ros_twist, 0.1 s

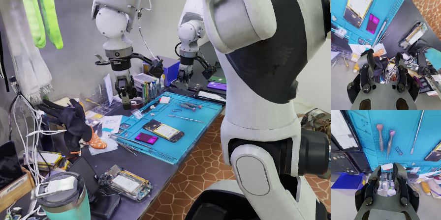R 295 -119 100, 7 0 -100, 0 100 0, 31. L 305 261 194, -8 -4 -100, -57 82 1, 55. Camera -136 791 549, 44 -75 -49, -87 -50 0

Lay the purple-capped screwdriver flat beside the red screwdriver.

right_twist: {linear: {x: 0.019, y: 0.002, z: 0.010}, angular: {x: 0.00, y: 0.00, z: 0.00}}
right_gripper: {position: 0.032}
left_twist: {linear: {x: 0.000, y: 0.000, z: 0.000}, angular: {x: 0.00, y: 0.00, z: 0.00}}
left_gripper: {position: 0.056}
